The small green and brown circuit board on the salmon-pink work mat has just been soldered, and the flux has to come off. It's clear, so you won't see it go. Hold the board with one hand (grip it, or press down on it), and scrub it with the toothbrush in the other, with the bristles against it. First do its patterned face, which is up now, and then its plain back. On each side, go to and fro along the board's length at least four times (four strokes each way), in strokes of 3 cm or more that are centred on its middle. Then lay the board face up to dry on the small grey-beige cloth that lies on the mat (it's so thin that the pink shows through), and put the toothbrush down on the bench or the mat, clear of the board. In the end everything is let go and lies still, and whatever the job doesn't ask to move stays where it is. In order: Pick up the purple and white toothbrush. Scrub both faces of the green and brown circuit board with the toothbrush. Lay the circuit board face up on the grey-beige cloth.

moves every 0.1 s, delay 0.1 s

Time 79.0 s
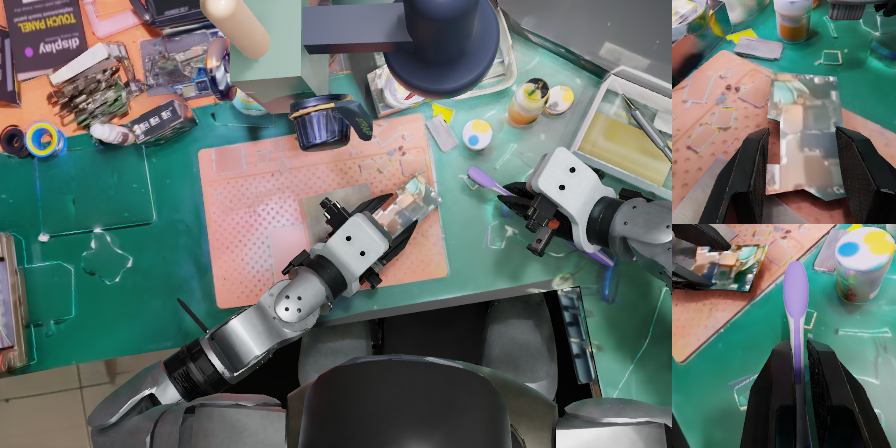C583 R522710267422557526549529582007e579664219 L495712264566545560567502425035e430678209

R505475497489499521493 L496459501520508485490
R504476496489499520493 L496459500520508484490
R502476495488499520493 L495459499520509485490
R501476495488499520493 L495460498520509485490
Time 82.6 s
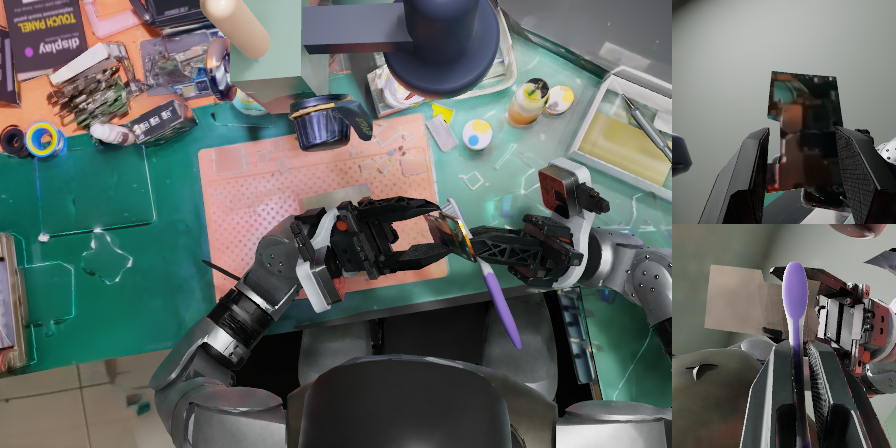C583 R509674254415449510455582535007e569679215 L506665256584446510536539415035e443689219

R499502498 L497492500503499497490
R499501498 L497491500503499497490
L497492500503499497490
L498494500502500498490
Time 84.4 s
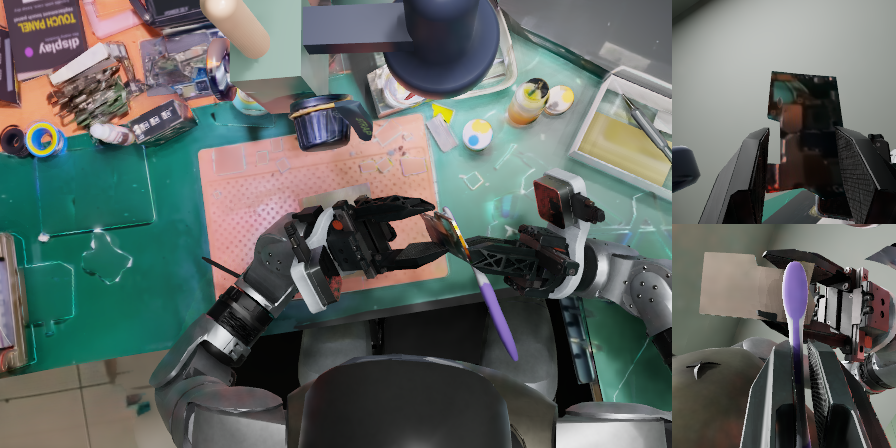C583 R508674251415449511455583533007e569679213 L505663257582443509537540416035e443689220

R498498500e495505496
R498499500e495505496
R498500499
R498500499
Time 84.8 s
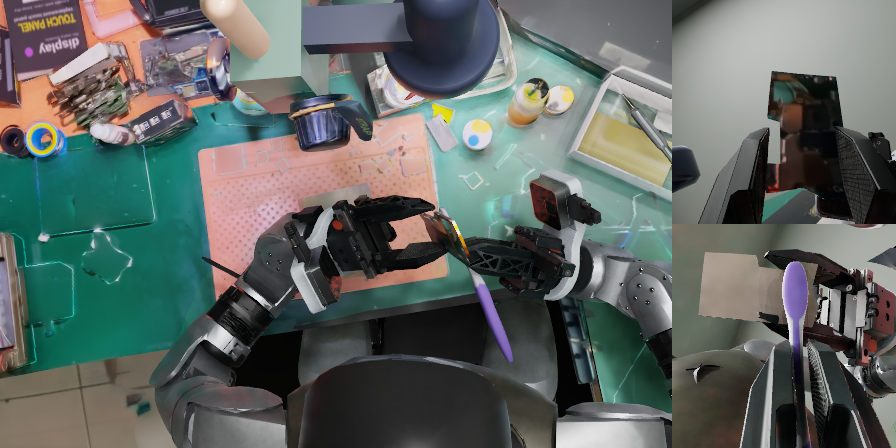C583 R507673251415448512454582533007e568680212 L505663257582443509537540416035e443689220

R498499499
R498499499
R497499499
R500500500
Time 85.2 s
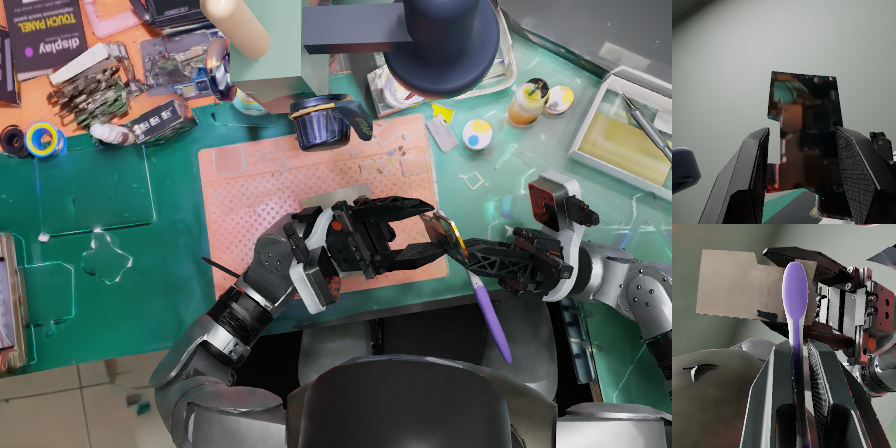C583 R507673251415449512455583534007e568680212 L504663256582443509537540416035e443689220

L502501500
L502502500
L502502500
L501501500
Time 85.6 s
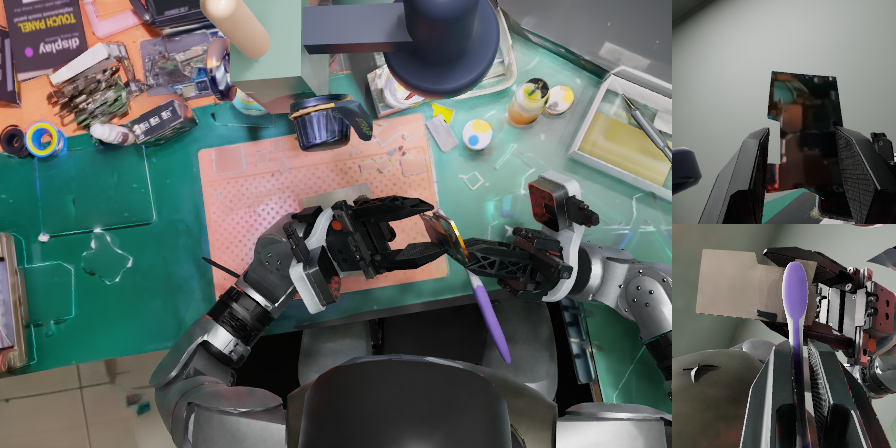C583 R507673251415448512454582534007e568680212 L505663257581443509537540416035e443689220

hold
R503493498
R506487496
R508480494
R509476494
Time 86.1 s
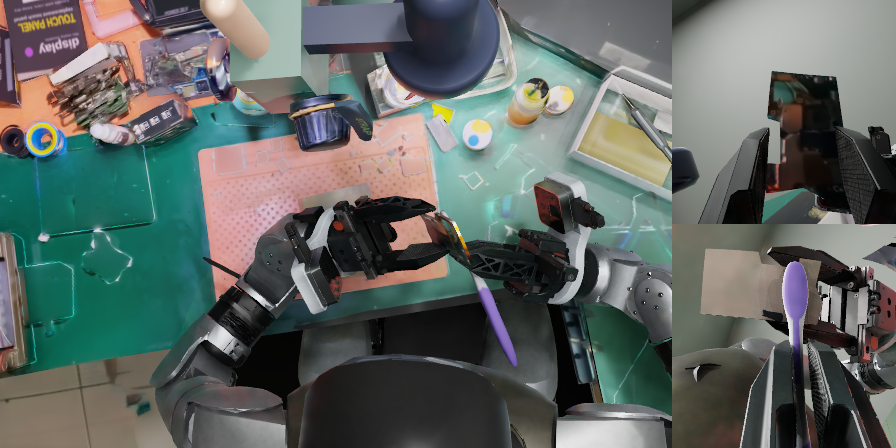C583 R508672250414451512457584533007e569678211 L505663256582443509537540416035e443689220

R509475495
R509475495e504493491
R506482496e501498493
R504488498
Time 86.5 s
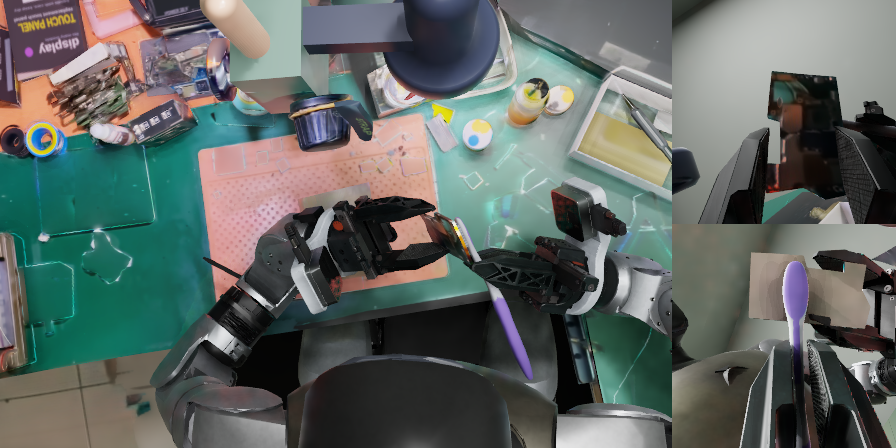C583 R511665249414451512457584533007e572675208 L505663256582443509537540416035e443689220

R502494500
R501495500
R501496500
R501496500
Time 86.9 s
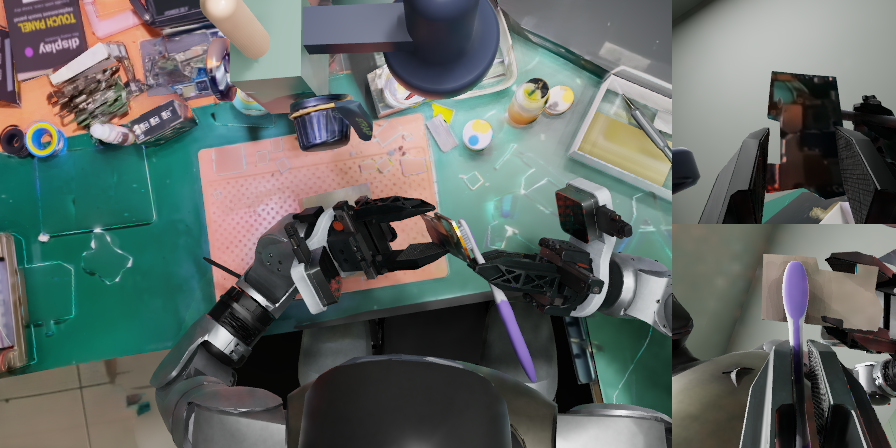C583 R511664248414451512457584534007e572675208 L505663256582443509537540416035e443689220

R501496500
R501497500
hold
hold
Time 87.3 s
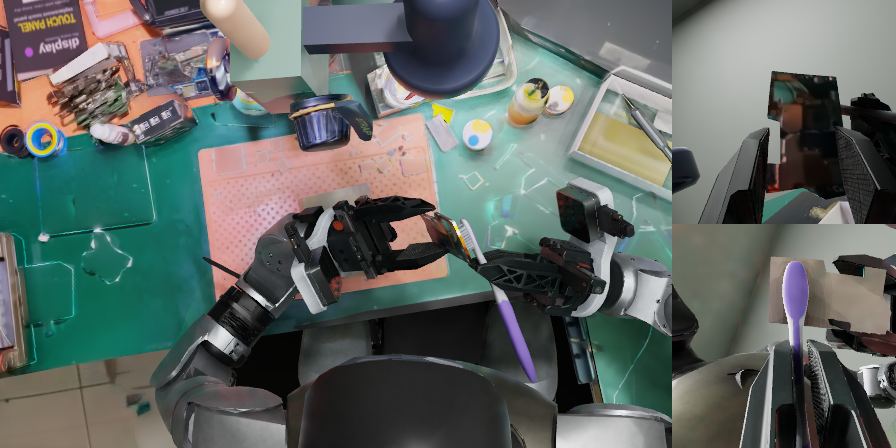C583 R511663248415449512455583534007e572675208 L505663256582443509537540416035e443689220

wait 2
R497505501
R495510503
R492517504
R491521504499500497493
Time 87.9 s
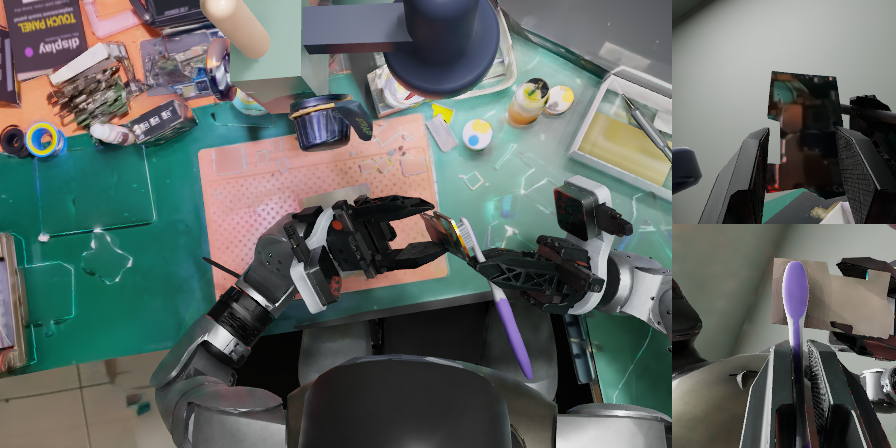C583 R511663249417446511452581535007e571677208 L505663257582443510538540416035e443689220

R491521503498500495493
R491522502498500494493e491510500
R490523503498500494493e489511501 L500498499
R489525504498500494493 L500498499
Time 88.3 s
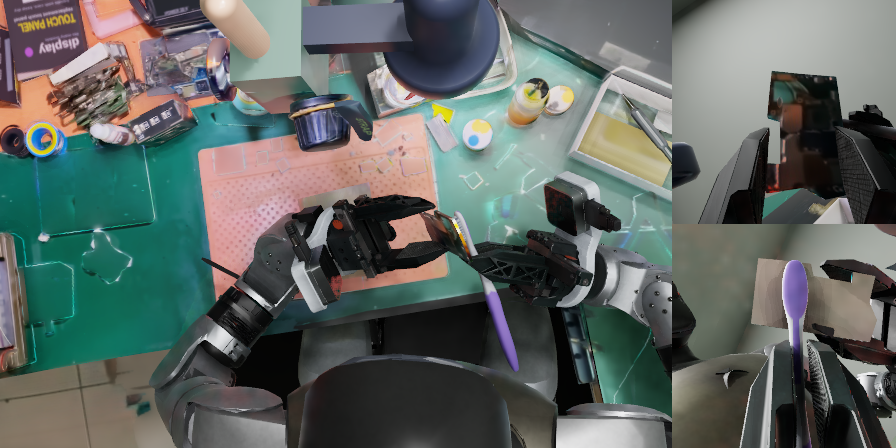C583 R509666250418444511451579536007e568680209 L505664257582444510537540416035e443689219

R490526504498499494493 L500498500
R492521502498499496493 L499498500
R498507498498499496493 L499498500
R504494495498500497493
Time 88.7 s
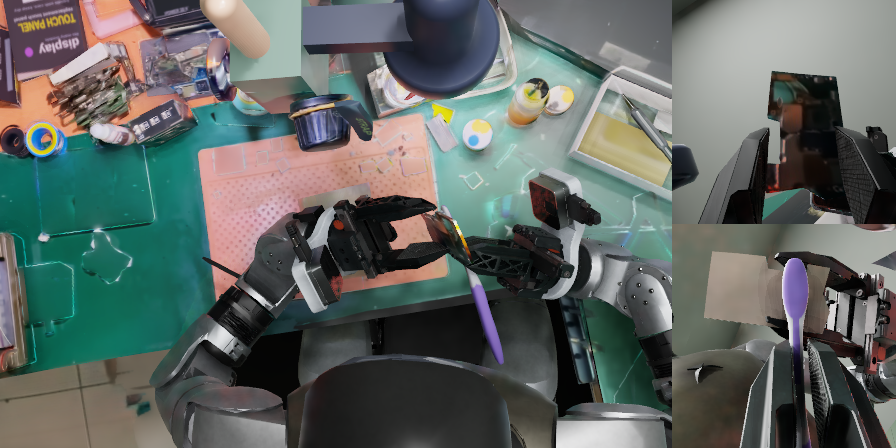C583 R507672251416447511453581536007e565682210 L505664257582444509537540416035e443689220

R508484493498500498493
R510479494
R509479494
R509479495
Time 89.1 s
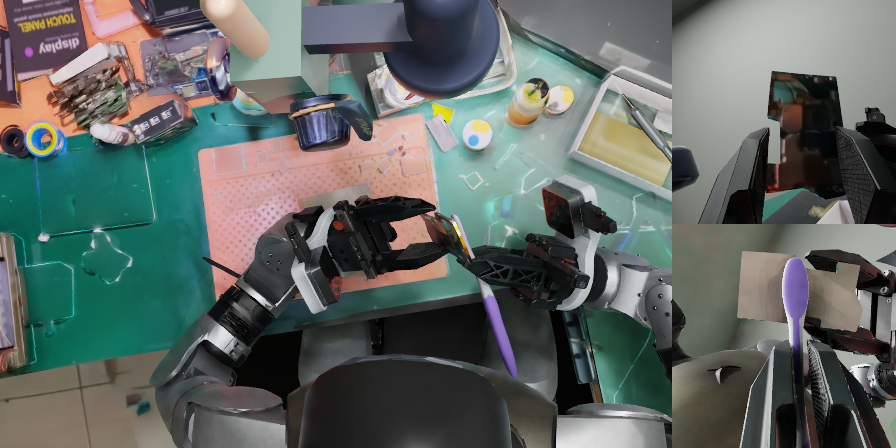C583 R509666249415448511454582534007e568679208 L505663256582443509537540416035e443689220

R503492498
R498505502e492508499
R494515505e487514501
R492521505499500497493
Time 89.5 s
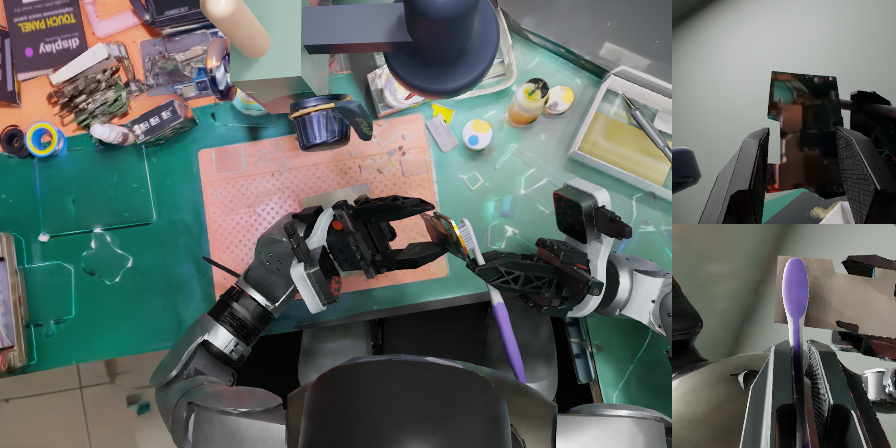C583 R510663249417445511451580536007e568679207 L505663257582443509537540416035e443689220

R492522504498500495493
R492521503498500496493
R492521504498500496493
R491523505498500496493
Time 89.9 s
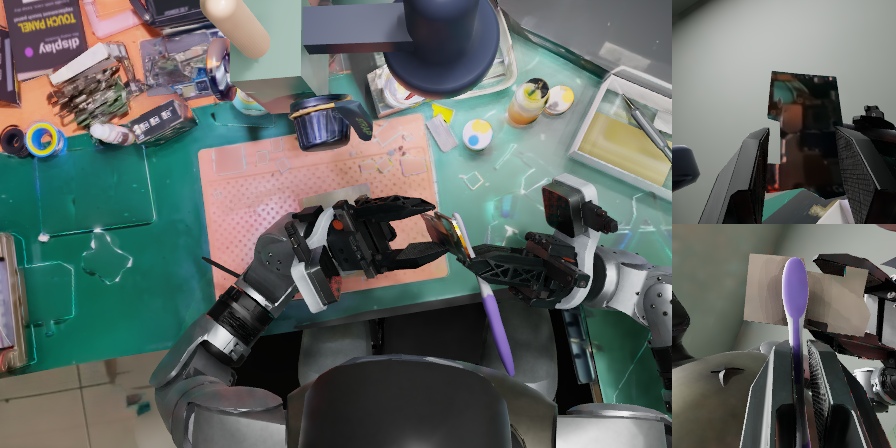C583 R509667250416446511453581536007e565682208 L505663257582444509537540416035e443689220

R491523505498500497493
R492520504498500497493
R498506500498500497493
R504494496498500498493
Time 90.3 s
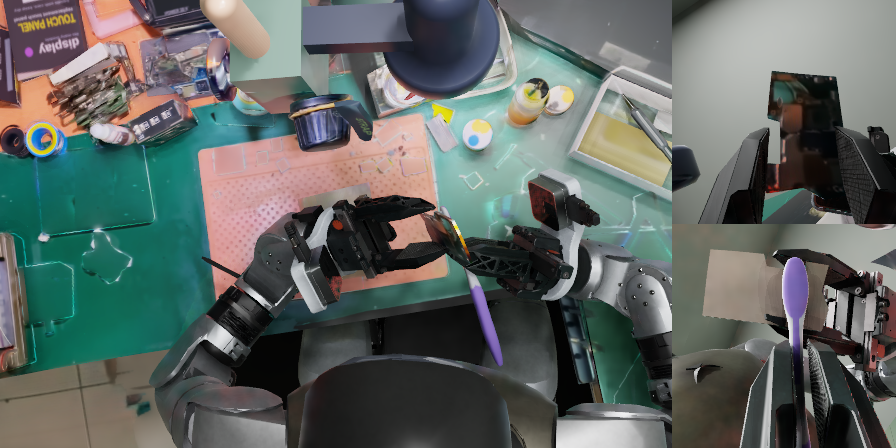C583 R506672251415448511454582535007e564683209 L505663257582444509537540416035e443689220

R508484494
R510480494
R510479494
R510479494e505493490
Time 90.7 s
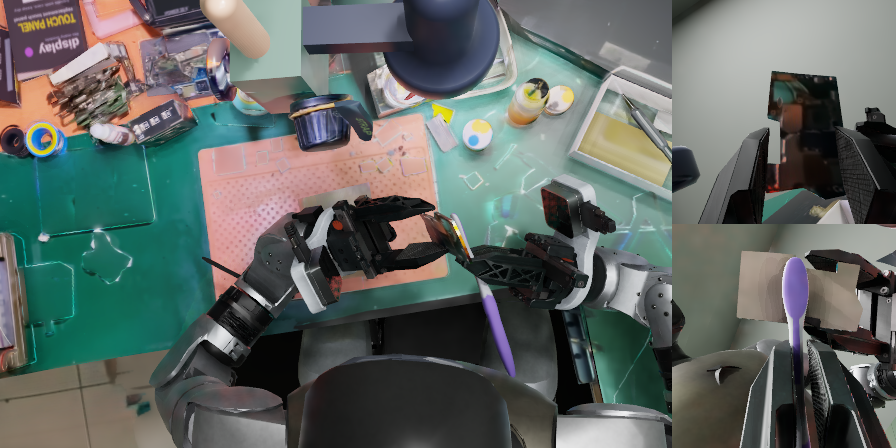C583 R509666249415448511454582535007e566681208 L505663256582443509537540416035e443689220

R503492498e498501495
R497505502
R493516504
R492521505498500497493
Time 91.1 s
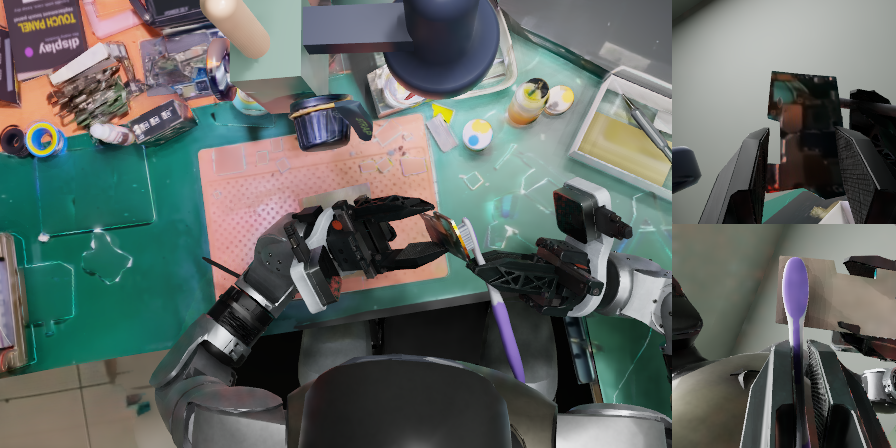C583 R511662248416446510453581536007e566681206 L505663257582443509537540416035e443689220

R492521504498500496493
R491521504498500496493
R491521504498500497493
R490523505498500497493
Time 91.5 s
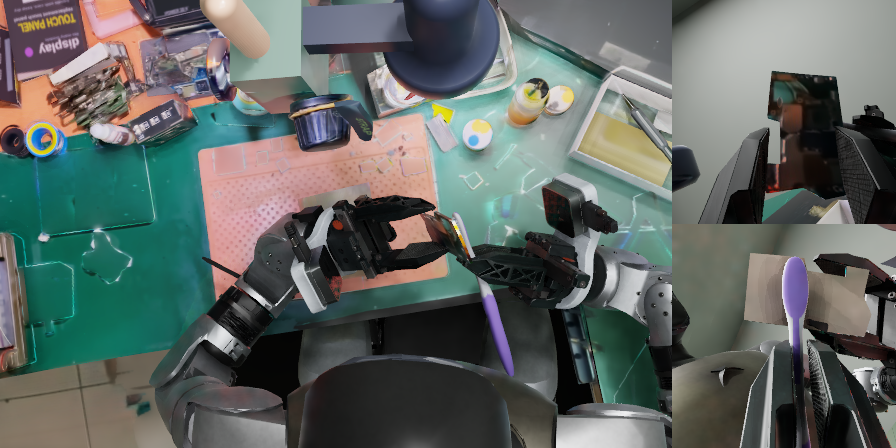C583 R509667250416446510453581536007e564683208 L505663257582443509537540416035e443689220

R490523504497500497493
R492521503498500497493
R498507500498500497493
R504494497498500497493
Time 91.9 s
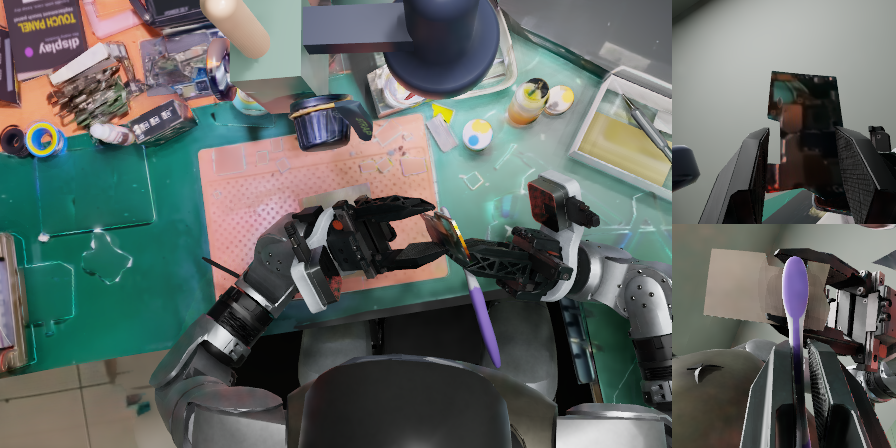C583 R506672251416447511454581535007e562685209 L505663257582443509537540416035e443689220

R508483494
R509480493
R509480494e505495491
R510479494e505495492
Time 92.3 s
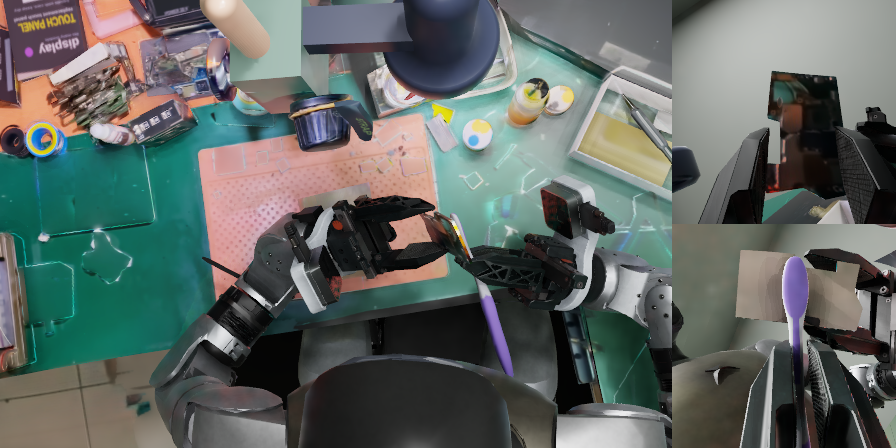C583 R509666249415449511455582535007e564683207 L505663256582443509537540416035e443689220

R504491497
R498505501
R493515504
R491521505
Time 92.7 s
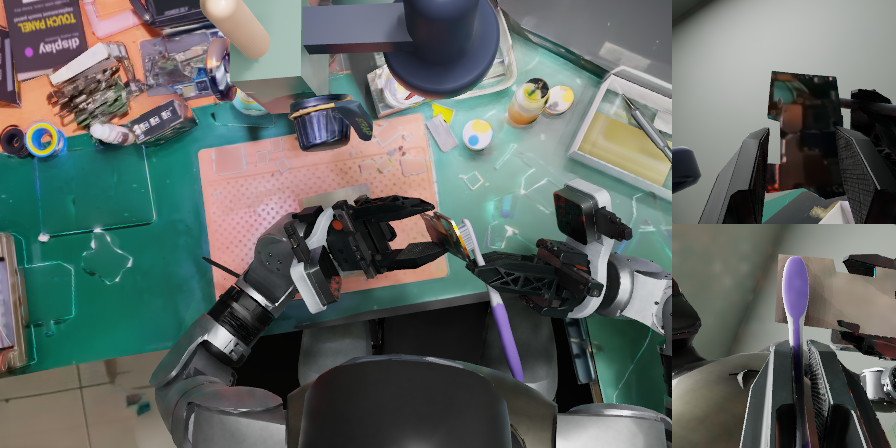C583 R510662248416447511453581536007e564682206 L505663257582443509537540416035e443689220

R491521505498500497493
R491521504498500496493
R491522504498500496493
R490523504497500497493
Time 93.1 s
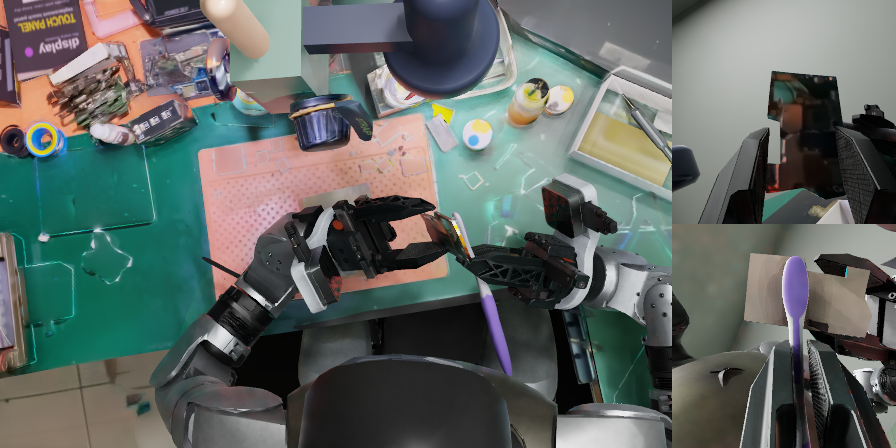C583 R508667250416447511453581536007e562684207 L505663257582443509537540416035e443689220

R490523505497499497493
R491520504498499497493
R498507500498500497493
R504494496498500498493
